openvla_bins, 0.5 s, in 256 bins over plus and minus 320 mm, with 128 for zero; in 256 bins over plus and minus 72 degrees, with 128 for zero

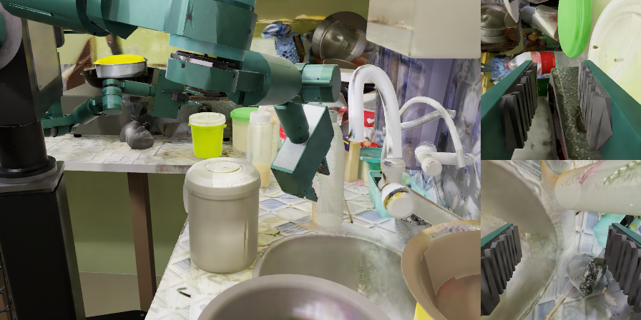R 157 47 852, 33 55 77, 46 -80 37, 56. L -144 -208 1413, 81 5 58, -21 96 21, 27. Camera 503, 0 -94 -35

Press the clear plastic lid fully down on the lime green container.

done
